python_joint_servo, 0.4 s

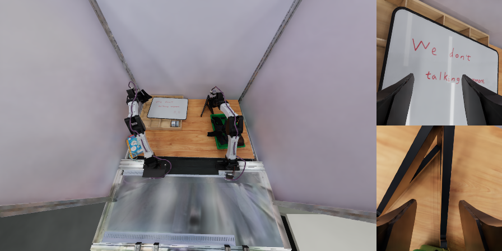R joints 8 126 106 -20 -9 -9, 584 -209 118, 73 25 -63, 35 -94 3, 55. L joints 22 133 124 -24 35 -21, 604 428 185, 85 -28 -45, 5 -80 60, 56. Camera -166 13 953, 51 2 -86, 2 -100 -1
right.servo_j([0.132, 2.201, 1.857, -0.354, -0.159, -0.165])
right.gripper.move(0.055)
left.servo_j([0.375, 2.318, 2.162, -0.427, 0.611, -0.369])
left.gripper.move(0.056)

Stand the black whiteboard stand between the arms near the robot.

right.servo_j([0.117, 2.348, 2.017, -0.377, -0.171, -0.150])
right.gripper.move(0.046)
left.servo_j([0.376, 2.319, 2.157, -0.430, 0.612, -0.453])
